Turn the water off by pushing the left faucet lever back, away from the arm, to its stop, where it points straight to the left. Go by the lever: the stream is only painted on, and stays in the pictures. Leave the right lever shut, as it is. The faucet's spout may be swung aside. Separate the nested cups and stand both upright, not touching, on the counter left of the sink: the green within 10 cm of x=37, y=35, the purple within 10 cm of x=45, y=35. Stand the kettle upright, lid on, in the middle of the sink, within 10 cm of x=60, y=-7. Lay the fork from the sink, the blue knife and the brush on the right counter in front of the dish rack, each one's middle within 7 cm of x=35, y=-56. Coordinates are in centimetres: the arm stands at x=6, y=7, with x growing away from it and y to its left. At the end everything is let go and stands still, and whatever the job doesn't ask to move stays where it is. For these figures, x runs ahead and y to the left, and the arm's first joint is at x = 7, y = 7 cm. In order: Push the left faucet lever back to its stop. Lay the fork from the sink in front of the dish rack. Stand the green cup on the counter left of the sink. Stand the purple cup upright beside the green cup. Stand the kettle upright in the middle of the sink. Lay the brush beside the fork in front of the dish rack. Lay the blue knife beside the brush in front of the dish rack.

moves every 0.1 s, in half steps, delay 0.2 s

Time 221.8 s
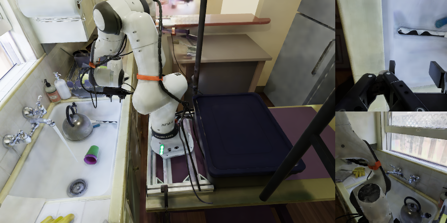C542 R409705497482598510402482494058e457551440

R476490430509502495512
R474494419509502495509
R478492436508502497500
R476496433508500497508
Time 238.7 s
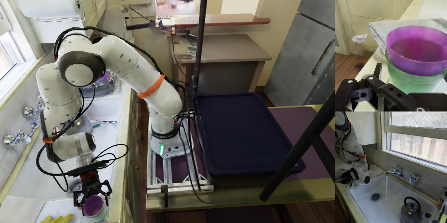C542 R429703319538530413408500460089e432566383

R500490500
R500482500
R500456500
R501432502
R502416503
R506408505
R512426506
R516448508
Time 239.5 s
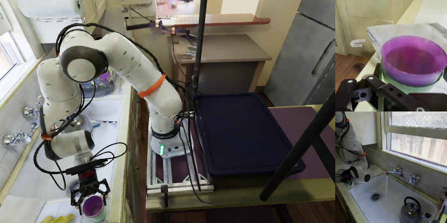C542 R427698318537530412408498461089e435563384

R519468511504498495500
R519480511504498495500
R517486509504496495500
R515486509504496495500
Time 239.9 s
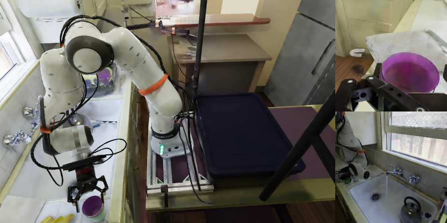C542 R427692318536530412408497462089e439558385

R513486507502496496500
R513486507502496496500
R513486507502496496500
R512486509502496496500
R513486507502496496500
R510486507
R510486507
R510486507
R510486507
R510488507
R510488507
R508488507
R506490505
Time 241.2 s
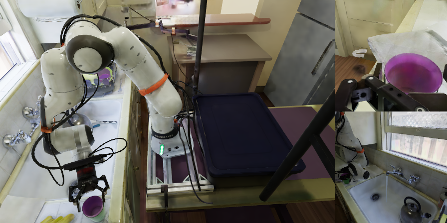C542 R428692318537530412408498461089e439557386

R506490505
R506492505
R506492505
R506492505
R505492504
R505492504
R504492505
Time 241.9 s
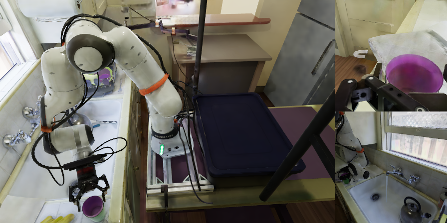C542 R429691318537530412408499461089e440557386

R504494505
R502494503
R502494503
R502496503
R502496503
R502496503
R502496503
R502496503
R502496503
R501496502
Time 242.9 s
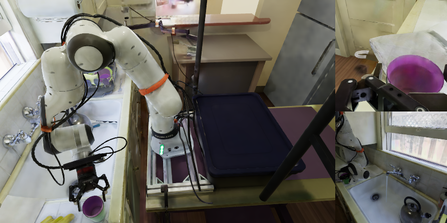C542 R429691318538530412408499460089e440557386

R501496502
hold
hold
hold
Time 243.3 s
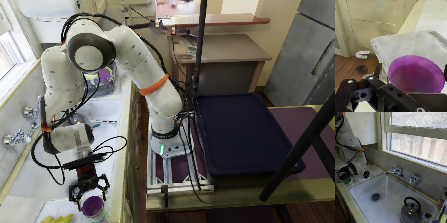C542 R429690319538530413408500460089e440556386

hold
R500500500500500500460
R500500500500500500460
R498500501500500500460
R500500500500500500460
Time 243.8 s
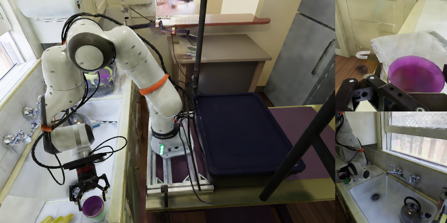C542 R429690319538530413408500460082e441556386

R500500500500500500460
R500500500500500500460
hold
hold
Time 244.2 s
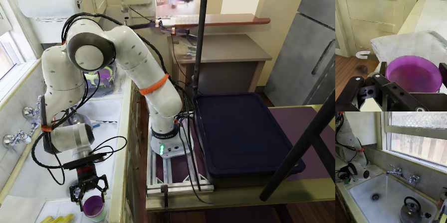C542 R429690319538530413408500460077e441556386

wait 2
R500488500
R500476500
R500456500
R500438500
R500410500
R503386500
R492366503
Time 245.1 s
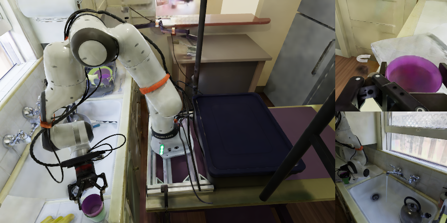C542 R429685319538530413408500460077e445552388

R485356507
R459390516
R437430523
R422468527
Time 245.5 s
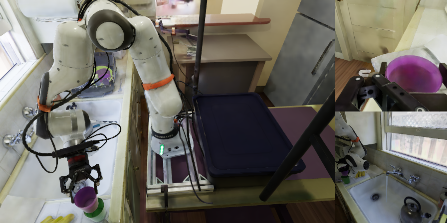C542 R427669319539531413409500459077e456544393

R412504527
R404526523
R408540518
R429568506496498495490
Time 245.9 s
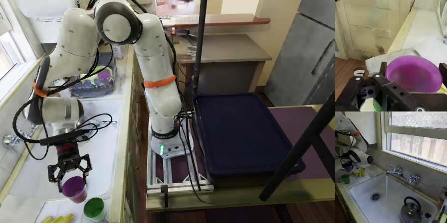C542 R417661324536532413408499461077e460542397

R453592498496496495490
R472608494496496495490
R483610491494496499490
R483600488494496499490
